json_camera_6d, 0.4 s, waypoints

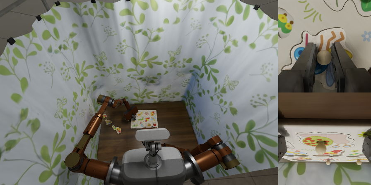R 102 368 1330, -1 -12 99, -100 4 0, 66. L -54 300 1387, 31 79 52, -72 55 -41, 11. Camera 1298, -2 -62 -78
{"right": {"position": [0.102, 0.368, 1.330], "rotation": [0.034, 0.992, 0.119, -0.999, 0.035, -0.003], "gripper": 0.066}, "left": {"position": [-0.054, 0.300, 1.387], "rotation": [0.615, 0.252, -0.747, -0.724, 0.555, -0.409], "gripper": 0.011}}

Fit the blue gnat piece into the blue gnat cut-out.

{"right": {"position": [0.102, 0.370, 1.330], "rotation": [0.029, 0.994, 0.102, -1.000, 0.028, 0.003], "gripper": 0.065}, "left": {"position": [-0.053, 0.301, 1.388], "rotation": [0.613, 0.248, -0.751, -0.725, 0.553, -0.410], "gripper": 0.027}}
